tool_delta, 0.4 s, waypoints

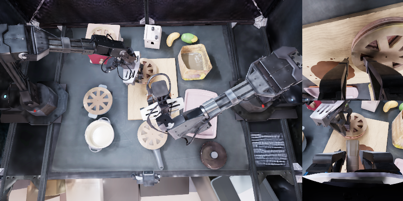R 15 722 252, -22 66 72, 96 -1 29, 24. L -50 826 376, 24 97 -10, 16 6 99, 25. Camera 874, 0 95 32, 100 1 0

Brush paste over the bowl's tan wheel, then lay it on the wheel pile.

R500500500500500500476 L497497485500499502499
